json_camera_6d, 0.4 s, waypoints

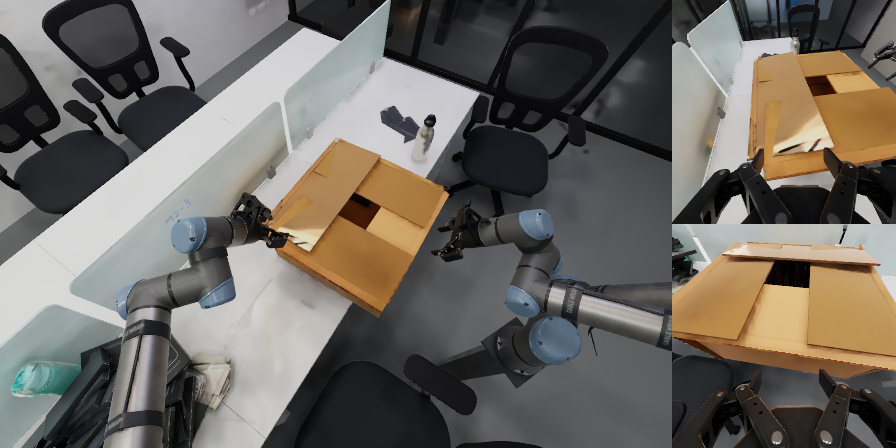R 324 57 1006, -57 19 80, 38 -80 46, 87. L -174 10 914, 42 -4 91, 76 56 -33, 87. Camera 1107, 0 -50 -87
{"right": {"position": [0.324, 0.057, 1.006], "rotation": [-0.727, -0.568, -0.387, 0.381, -0.802, 0.460], "gripper": 0.087}, "left": {"position": [-0.174, 0.010, 0.914], "rotation": [0.494, -0.827, -0.269, 0.760, 0.561, -0.329], "gripper": 0.087}}

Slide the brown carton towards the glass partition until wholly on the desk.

{"right": {"position": [0.307, 0.066, 1.032], "rotation": [-0.697, -0.655, -0.292, 0.519, -0.742, 0.424], "gripper": 0.088}, "left": {"position": [-0.175, 0.010, 0.914], "rotation": [0.495, -0.826, -0.269, 0.759, 0.562, -0.329], "gripper": 0.088}}
